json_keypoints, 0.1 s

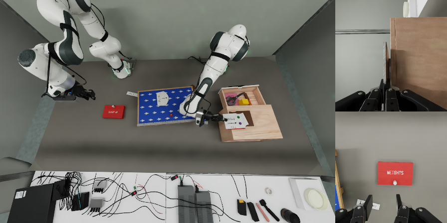R 500 -509 395, 0 0 -100, 0 -100 0, 43. L 610 435 216, 27 96 -1, 1 -2 -100, 6. Camera 833 38 1054, -33 -4 -94, 0 100 -4
{"right": {"points": [500.7, -508.7, 515.3, 500.5, -476.8, 395.3, 500.4, -540.3, 395.3]}, "left": {"points": [577.1, 319.5, 217.9, 610.1, 434.7, 203.4, 609.9, 435.1, 229.1]}}

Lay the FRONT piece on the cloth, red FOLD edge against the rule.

{"right": {"points": [500.7, -508.7, 515.2, 500.6, -476.8, 395.2, 500.4, -540.3, 395.1]}, "left": {"points": [571.8, 322.8, 212.1, 605.9, 437.9, 202.1, 606.0, 437.8, 222.1]}}
